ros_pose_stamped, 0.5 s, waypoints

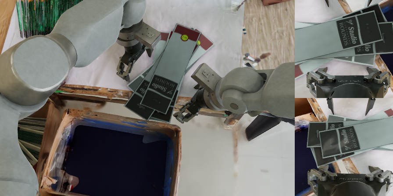R 460 -118 1, 28 30 -91, 73 -68 0, 102. L 575 -1 1, -9 -10 -99, -73 68 0, 102. Camera 111 24 999, 35 -4 -94, -10 -99 0
right_pose: {position: {x: 0.4600, y: -0.1177, z: 0.0009}, orientation: {x: -0.896, y: -0.391, z: -0.195, w: 0.084}}
right_gripper: {position: 0.1018}
left_pose: {position: {x: 0.5747, y: -0.0007, z: 0.0009}, orientation: {x: 0.397, y: -0.915, z: 0.029, w: 0.063}}
left_gripper: {position: 0.1018}

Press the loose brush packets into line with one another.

right_pose: {position: {x: 0.4680, y: -0.1071, z: -0.0019}, orientation: {x: -0.896, y: -0.391, z: -0.192, w: 0.084}}
left_pose: {position: {x: 0.5670, y: -0.0092, z: 0.0009}, orientation: {x: 0.398, y: -0.915, z: 0.030, w: 0.063}}
